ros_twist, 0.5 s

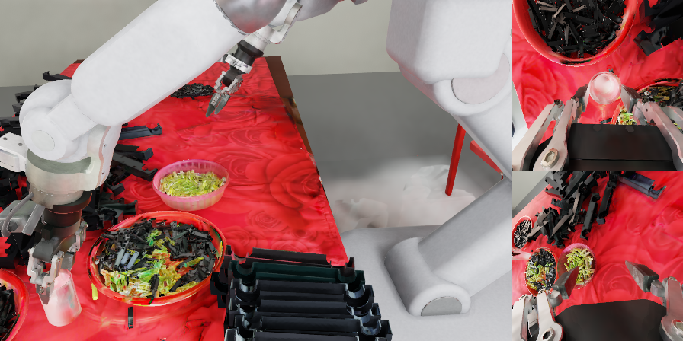R 436 -197 151, 52 16 -84, -19 -93 -30, 87. L 666 288 70, 30 -5 -95, -20 -98 -1, 50. Camera 385 783 551, -5 -87 -50, -100 6 0

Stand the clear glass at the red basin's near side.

right_twist: {linear: {x: 0.000, y: 0.000, z: 0.000}, angular: {x: 0.00, y: 0.00, z: 0.00}}
right_gripper: {position: 0.088}
left_twist: {linear: {x: -0.128, y: -0.086, z: 0.144}, angular: {x: 0.00, y: -0.01, z: 0.00}}
left_gripper: {position: 0.043}
